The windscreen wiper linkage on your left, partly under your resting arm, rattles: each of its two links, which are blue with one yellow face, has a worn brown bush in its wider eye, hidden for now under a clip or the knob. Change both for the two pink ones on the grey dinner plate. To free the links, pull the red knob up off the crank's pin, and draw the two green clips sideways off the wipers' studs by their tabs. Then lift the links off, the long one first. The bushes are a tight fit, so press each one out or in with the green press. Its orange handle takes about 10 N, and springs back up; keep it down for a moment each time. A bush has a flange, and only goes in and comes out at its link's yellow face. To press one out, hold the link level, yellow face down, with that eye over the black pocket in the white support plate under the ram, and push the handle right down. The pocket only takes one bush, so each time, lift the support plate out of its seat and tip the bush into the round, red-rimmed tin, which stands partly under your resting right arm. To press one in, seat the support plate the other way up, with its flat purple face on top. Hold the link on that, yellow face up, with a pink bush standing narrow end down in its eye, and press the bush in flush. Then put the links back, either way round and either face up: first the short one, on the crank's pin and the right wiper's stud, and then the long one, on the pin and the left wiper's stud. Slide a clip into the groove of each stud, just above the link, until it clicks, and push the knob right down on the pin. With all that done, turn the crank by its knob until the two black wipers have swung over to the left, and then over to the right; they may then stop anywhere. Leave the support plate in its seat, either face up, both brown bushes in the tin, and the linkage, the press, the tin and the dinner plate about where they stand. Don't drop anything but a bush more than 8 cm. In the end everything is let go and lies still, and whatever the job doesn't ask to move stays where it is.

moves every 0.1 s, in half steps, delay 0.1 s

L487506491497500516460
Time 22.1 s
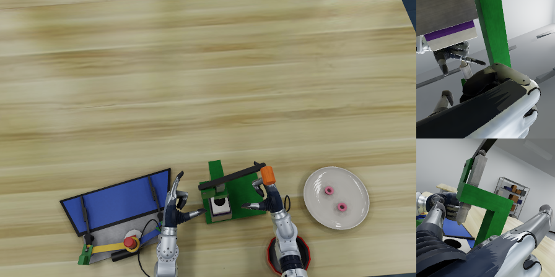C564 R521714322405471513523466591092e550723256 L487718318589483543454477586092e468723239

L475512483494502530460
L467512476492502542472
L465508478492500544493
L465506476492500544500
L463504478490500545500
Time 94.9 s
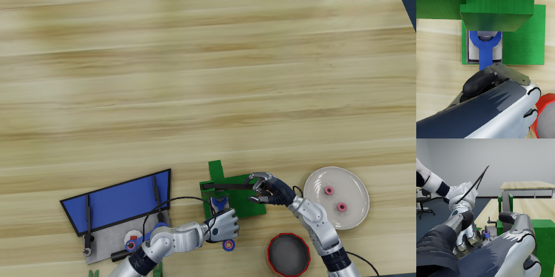C564 R520698313405484473472504596028e576711258 L506730299500595531598494518016e447704260

R498516496492498498500
R498516496492500498500
R496516496492500498500
R496514496494498498500
R496514494494498498500
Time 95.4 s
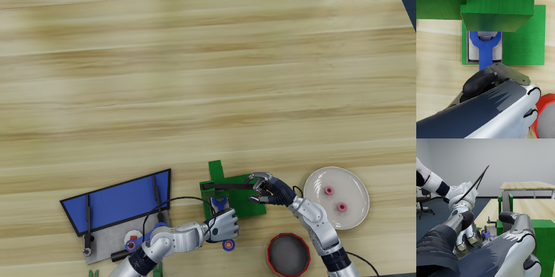C564 R520698313405484473472504596028e576711258 L506730299500595531598494518016e447704260

R498514496494498498500
R498514496494498498500
R498514496494498498500
R498484496494498498500
R498456496492498498500
R498440494494498500500
R498420494
R498414494
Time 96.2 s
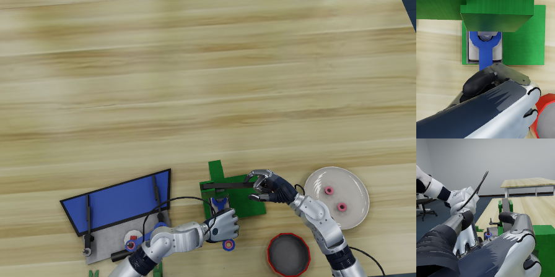C564 R520692314405485473472509596028e578708260 L506730299500595531598494518016e447704260

R500420496
R502422492502500506500
R504420492504500508500
R504426492506498508500
R506428492509498510500
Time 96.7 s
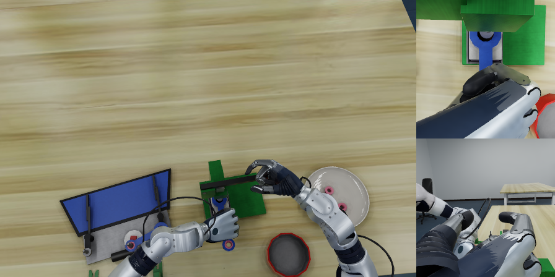C564 R520676313405483473472506596028e579702265 L506730299500595531598494518016e447704260

R508428492509500514500
R508428492511500513500
R508430492509500512500
R508436494509500510500 L500492500
R508438496507500512500 L500484500
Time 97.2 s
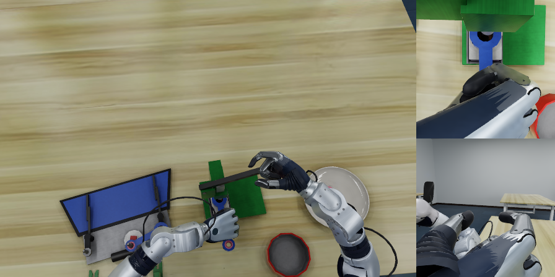C564 R521661312407478471471498596028e579697269 L506730299500595531598495518016e447704259

R506446494508504506500 L505484476
R506452492510508501500 L511488451
R519474511512514497500 L516492431
R530492528512520497500 L518492427
R543514548512524497500 L519484441491498484490
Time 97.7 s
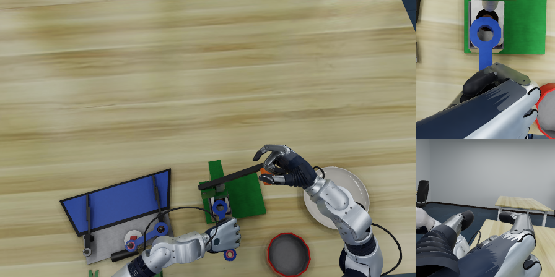C564 R523653312406479475476492597028e579694271 L507728291499595530598495518016e446705256

R547530555510524495500 L518478459484494473490
R532522538508516498500 L513482477485494475490
R526528537506516498500 L515474487484494473490
R526538541506518498500 L518466493480492471490
R522534535504514498500 L516470493482492473490
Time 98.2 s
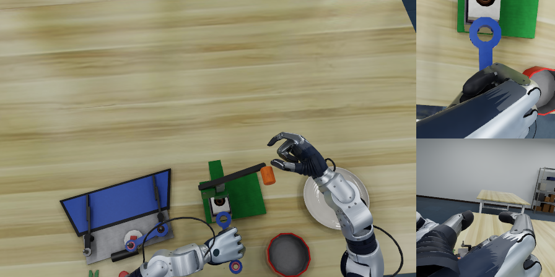C564 R530659322402482489491488599028e580696269 L510724285512597522595482524016e445708251

R522536537504516498500 L516470497480490473490
R522540543504520500500 L516470499480488471490
R520540541504518500500 L516472499481490475490
R518548531506518498500 L508476502479488475490
R515560525506518498500 L504476504476486473490
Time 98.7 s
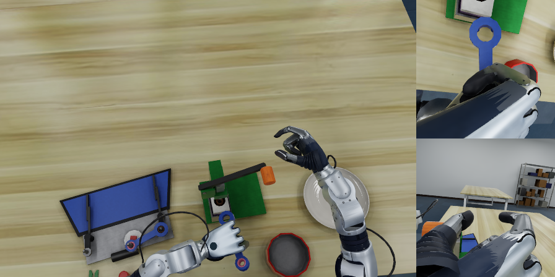C564 R536670332401484503505488599028e578701268 L512718286530595511588468536016e446709249

R511550515506514498500 L504482504481488475490
R502548498510512497500 L500482506481486475490
R493556480512510495500 L496482506479484475490
R487550475510506495500 L496484504481486477490
R480540465512504495500 L494484504481486477490
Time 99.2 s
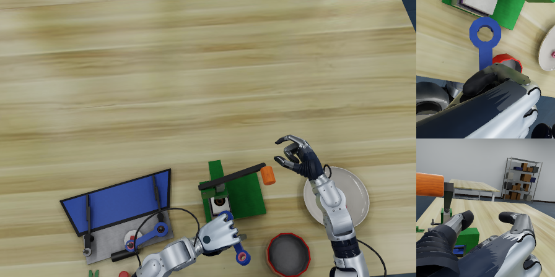C564 R537685332402486513515486598028e576708262 L511714288545589502576461551016e446710247

R478542457512504495500 L492482504481486475490
R477544455512502495500 L492482504481486475490
R475538449514502495500 L492484504481488477490
R473540445512500493500 L490486505481488477490
R469546440512500493500 L488486505481488475490e511514479
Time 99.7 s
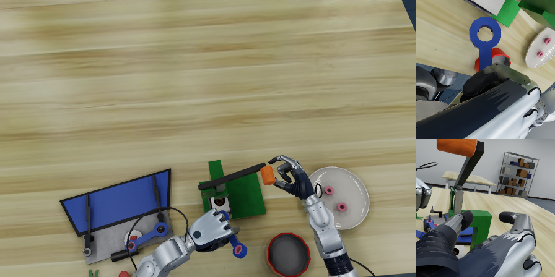C564 R534696324402490516518482597028e576714254 L509711289556583497565458563016e446711244

R476526457510500495500 L492490502487490481490e511512483
R473526453510500497500 L494492502487490483490
R473530447510500495500 L492494500485490483490
R468542436510498495500 L492492502483488477490
R473524451510498495500 L496492500487492481490
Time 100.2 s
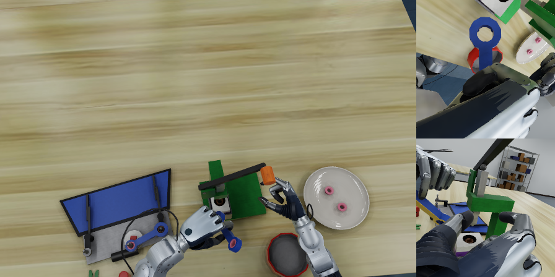C564 R529706314402494518519478596028e574717244 L507709291567574495552458574015e448713240

R471524450508498496500 L498492500489492481490
R469530444508500496500 L498496500487492479490
R462540432508500496500 L498496500485488475490
R469524450508498498500 L500496500487492481490
R462520460510498493500 L500498500489492481490
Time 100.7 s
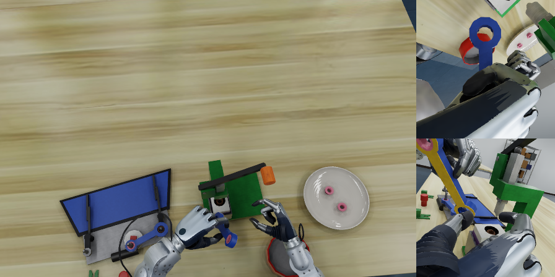C564 R523715302402499519519473594028e571719234 L505708292578562494539458582015e450715236

R458520464512500493500 L502500498489492481490
R454524462510502493500 L502502498489492481490
R458520466508502494500 L502502498491494482490
R466512472506500496500 L502500498493496486490
R479506481 L500508498489490477490
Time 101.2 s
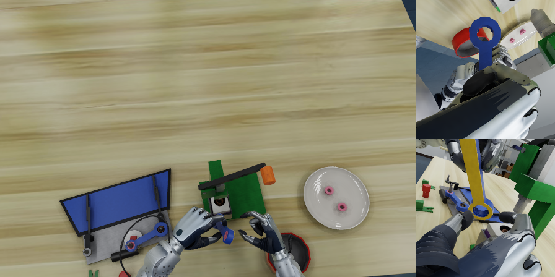C564 R516720297403504522520466592028e567721231 L504709293585553496529460587015e452716233

R487500487 L500512500486484469490
R491498490 L502512498489488475490
R491496490 L504508500493494480490
R493496490 L506510500493496482490
R493494490 L506514500491494480490
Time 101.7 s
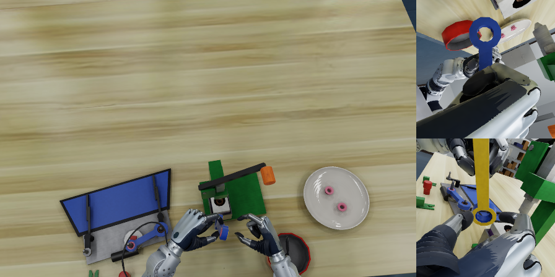C564 R515721296403504522519465592028e566721231 L503711294592539502513462592015e455718229

R494494492 L506514500493492480490
R496494496 L508512500493494482490
R498498498 L510506497495498488490
L510502493498502492490
L510500491500502494490
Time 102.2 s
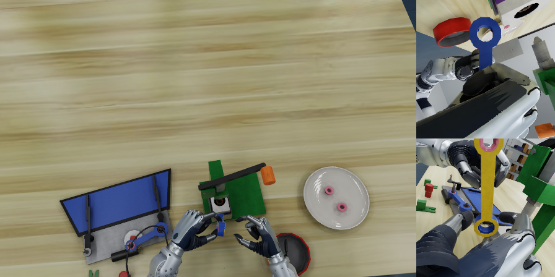C564 R515720296402503521519465592028e566721230 L503713296595532507505465594015e458719228

L510500491
L512498491
L512500491
L508498492
L506498494
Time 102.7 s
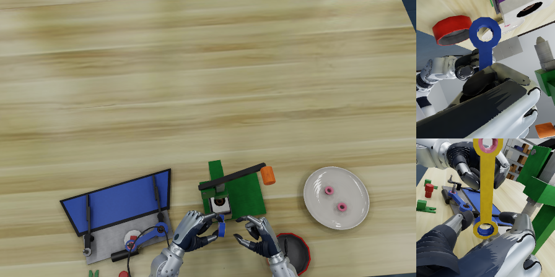C564 R515720296402503521519465592028e566721230 L503714295595530506505465594015e458719227

L504498496
hold
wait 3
R494500500
R488500503
R488502503
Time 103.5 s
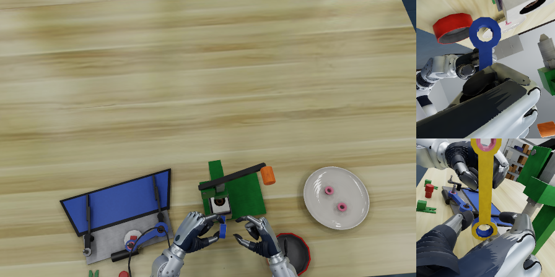C564 R514720296402503521519465592028e566721230 L504713295596529506505465594015e458719227

R486502505498498498500
R484502505
R486500505
R484498503
R484498503
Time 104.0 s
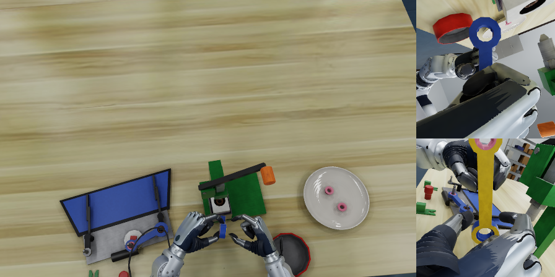C564 R511720296402503520518467593028e564722231 L504713295596529506505465594015e458719227

R484498503
R484498505
R484500505
R486500505
R486502503
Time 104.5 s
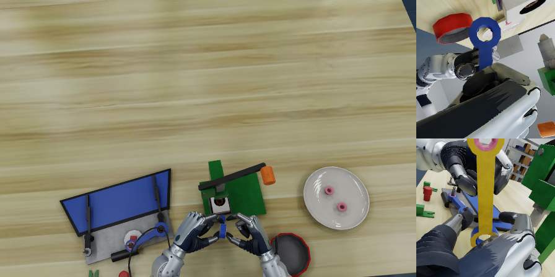C564 R508720297402503520518467593028e562723232 L504713295596529506505465594015e458719227

R484500505
R484500505
R490500503
R496500502
hold
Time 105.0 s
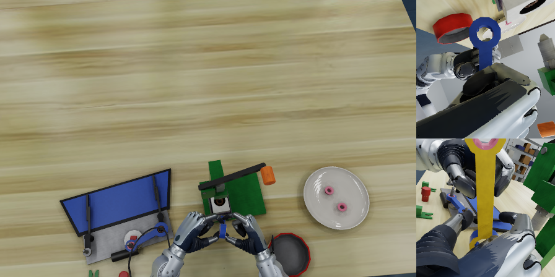C564 R506720297402503520518466592028e560724233 L504713295596529506505465594015e458719227

hold
R498500502500500500470
R498500500500500500470
R498500500500500500487
R500500500500500500487
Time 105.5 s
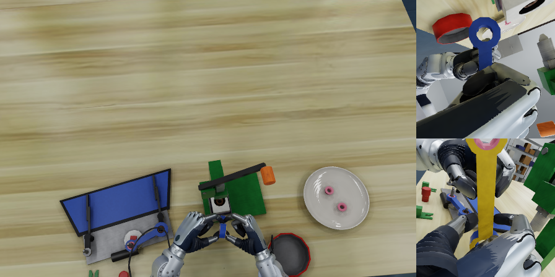C564 R506720297402503520518466592016e560724233 L504713295596529506505465594015e458719227

R500500500500500500487
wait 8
L500500500500502500520
L500500500500502500520
L498500502500500500514
L496500504
L496500504
L496500502
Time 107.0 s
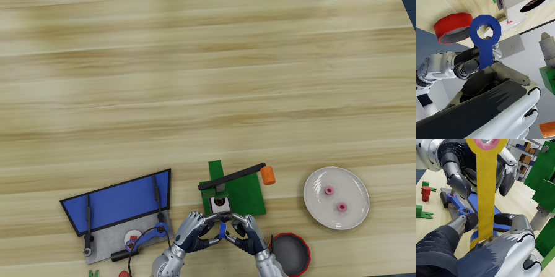C564 R506721297402504520518467593016e560724233 L504713294596529505506465593027e458719227

hold
L476492499
L456486498
R516498497504496496490 L442482497498496508500
R532498492506494492490 L442480497497494512500
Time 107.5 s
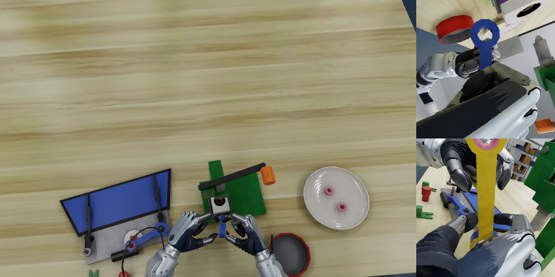C564 R506721297402504519517466593016e561723233 L499712295595530506505466594028e456718226

R536498490511486481490 L444490503491486523500
R529498488515480475490 L449502511488482531500
R519504487516476469490 L449518519486478535500
R515508487516476467490 L449530523484478539500
R511514489518478467490 L447538527484476539500
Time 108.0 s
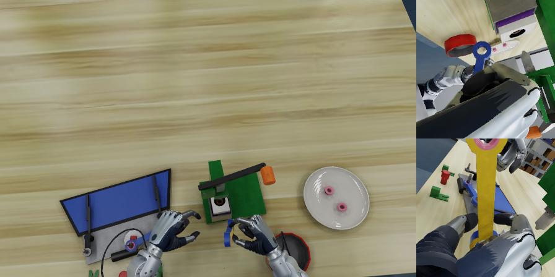C564 R511722294402520506497457590016e569720235 L488713296587548512501474597028e449713225

R508516492518478465490 L447540527484476539500
R508520494518476465490 L447542525484476539500
R508524496518478463490 L449544523482476539500
R508524498518478465490 L451542521482476539500
R508526496518476465490 L451540519484476539500
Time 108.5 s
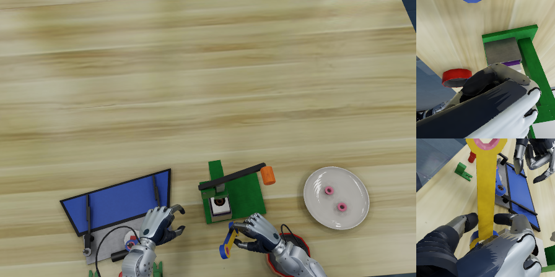C564 R511725291411544492468449580016e574717241 L478721301568571516491486599028e446711228

R510526495518476465490 L453538515484476539500
R510528497518476465490 L453536511484474539500
R510528499518478465490 L452532505484474539500
R510528501518478465490 L452528501484474539500
R512528501520478467490 L452524495484474539500
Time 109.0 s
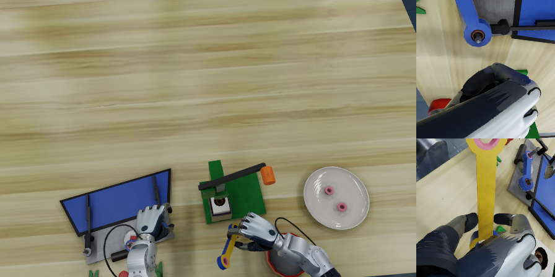C564 R511730290427567483440451563016e577714248 L470729303544589515478495597028e444709233

R512528503520478467490 L454522493486474539500
R514530503520478467490 L455520486488474541500
R516528503520478467490 L455518482488474541500
R518528505522478467490 L457520478488474541500
R518528507524478467490 L457522478488472541500
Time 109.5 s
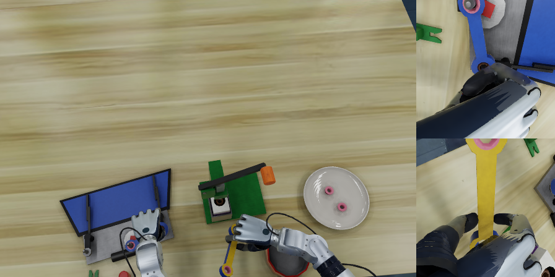C564 R512736288449584483418460541016e577712254 L462734300516598508464498593028e443708239

R519530509524478469490 L467530484490474543500
R519530509526478468490 L473538487490476545500e535532520
R519530509526478470490 L486528493496484530500e530530506
R518530507526478470490 L486508499501492520500
R514528505527478472490 L488494503503498510500
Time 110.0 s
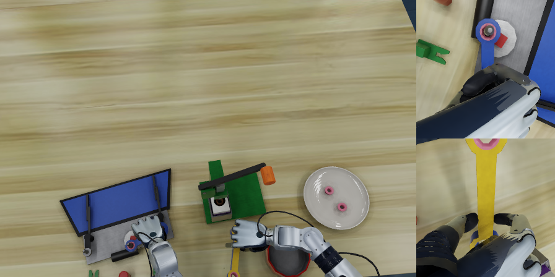C564 R515743287473596492405475517016e577710259 L458741297491600500450496587028e447712244

R512528501527476474490 L494496504
R506524502527474478490 L494496504
R504520504525474481490 L494496504
R502510506519484487490 L496496504
R502508508512494493490 L496496504
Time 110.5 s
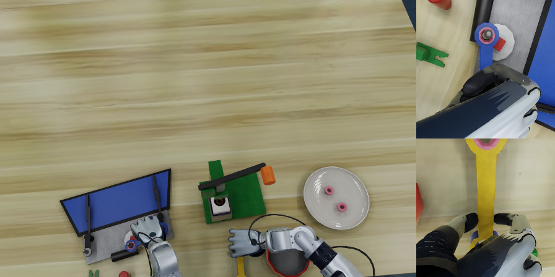C564 R517750286492600506401492493016e575709262 L457741297489599500450495587028e447712244

R501508510 L498496502
R501510512
R503512512
R503512512
R503506512
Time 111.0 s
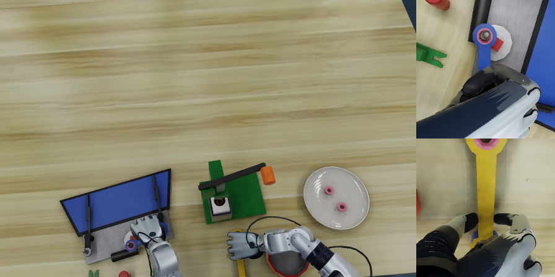C564 R517753285494599509401495489016e574710263 L456741297488599501450493586028e447712244

R503502512
R503498512
R501496512
R501496512500506504490
R501496512500506504490
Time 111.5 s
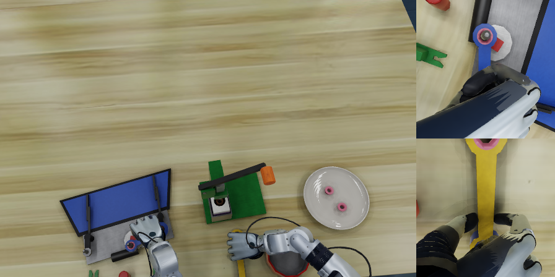C564 R517754285494599509401495489016e574710262 L456741297488599501450494586028e447712244

R501494512
R502496508
R502498504
hold
hold
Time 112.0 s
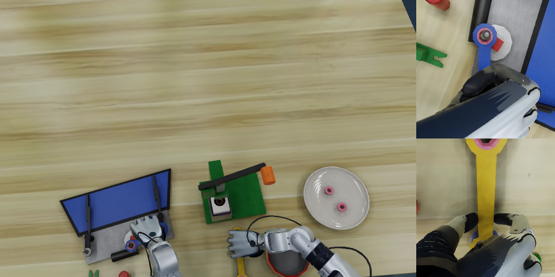C564 R517753287493599509401494492016e574710262 L457741297488599501450493586028e447712244

hold
hold
R500500500500500500540
R500500500500500500540
R500500500500500498538
R500500500500500498515
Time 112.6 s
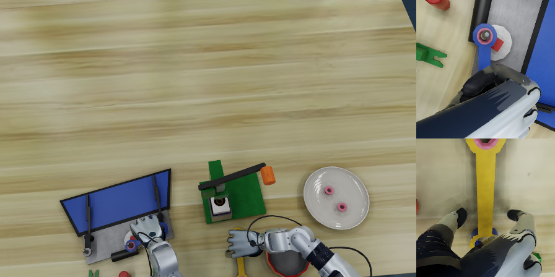C564 R517753287493599509401493492052e574710262 L457741297488599501450493586028e447712244

R500500500500500498507
hold
hold
hold
R498474500504498500500
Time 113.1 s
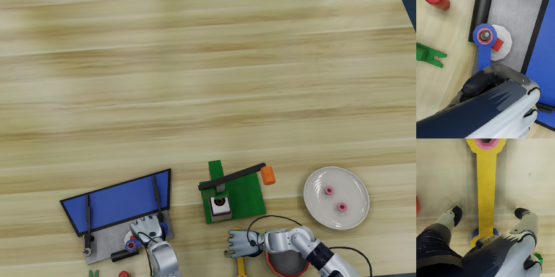C564 R517753287494599509400494492058e574710263 L457741297488599501450493586028e447712244

R498448500506496500500
R489432517522492501500
R480432533536490500500
R469446550546490499500
R461458560548494499500
